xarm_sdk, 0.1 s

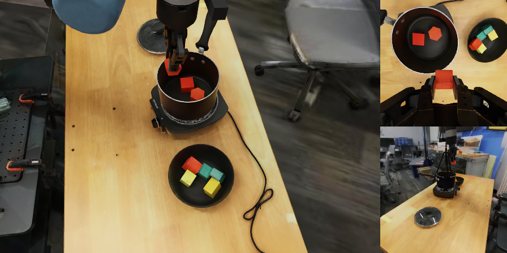R 616 17 300, -13 -9 -99, 13 -99 8, 26. Camera 621 -402 795, 3 45 -89, 100 -8 0
arm.set_servo_cartesian([615.5, 17.3, 300.0, 175.7, 8.0, 7.1])
arm.set_gripper_position(261)

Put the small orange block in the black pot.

arm.set_servo_cartesian([624.6, 32.1, 191.8, 178.4, 9.2, 18.5])
arm.set_gripper_position(3)
